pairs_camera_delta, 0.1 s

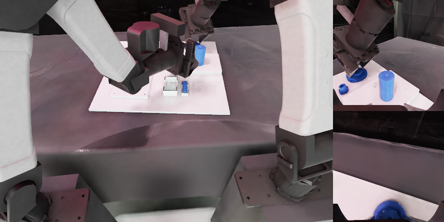R 101 -256 725, -16 3 99, 96 -22 16, 50. L 69 -151 601, 71 -42 56, 70 51 -50, 52. Camera 393, -3 -68 -73

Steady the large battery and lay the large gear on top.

R: position x=+1 y=+4 z=+0 rotation rx=-0.4 ry=+0.2 rz=-0.2 grip=-2 | L: position x=+0 y=+0 z=+0 rotation rx=-0.1 ry=+0.0 rz=+0.0 grip=-1
